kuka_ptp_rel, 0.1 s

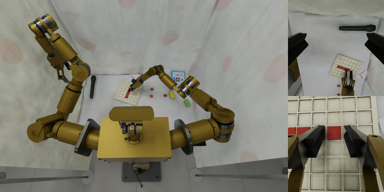R joints -33 93 56 -35 47 64 -37, 516 84 24, 13 51 -85, 93 -35 -7, 35. L joints -35 108 -152 -64 114 134 -40, 404 467 392, 0 3 -100, 100 2 0, 91. Camera -200 -48 1248, 46 0 -89, -1 -100 -1

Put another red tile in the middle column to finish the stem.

R: PTP_REL {A1 0.14, A2 -0.30, A3 -0.22, A4 -1.17, A5 0.06, A6 0.76, A7 0.73}
R: GRIP(35.8)
